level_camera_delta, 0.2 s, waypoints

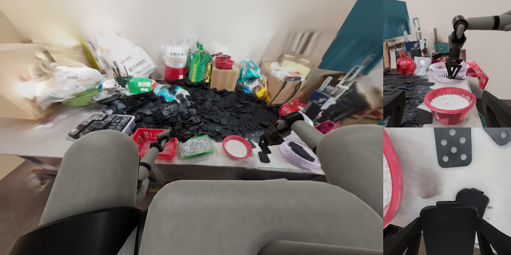R 463 569 397, -11 99 12, 98 9 17, 54. L 6 457 428, 96 -28 -1, -1 1 -100, 78. Base. Camera 677, 0 72 70, 100 0 0

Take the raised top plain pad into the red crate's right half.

R465477501513486515489 L503501500500500500499 B500500500
